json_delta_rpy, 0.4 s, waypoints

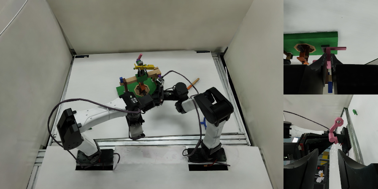R 251 14 179, 2 100 2, 22 2 -98, 36. L 187 96 163, 17 7 -98, -30 95 1, 8. Camera -191 23 964, 53 2 -85, -1 -100 -3

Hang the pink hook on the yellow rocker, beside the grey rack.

{"right": {"position": {"x": -0.3, "y": 0.3, "z": -0.4}, "rotation": {"roll": -0.1, "pitch": 0.2, "yaw": 0.1}}, "left": {"position": {"x": 15.6, "y": -25.2, "z": 9.8}, "rotation": {"roll": -1.4, "pitch": -2.6, "yaw": -3.0}, "grip": 0.00}}
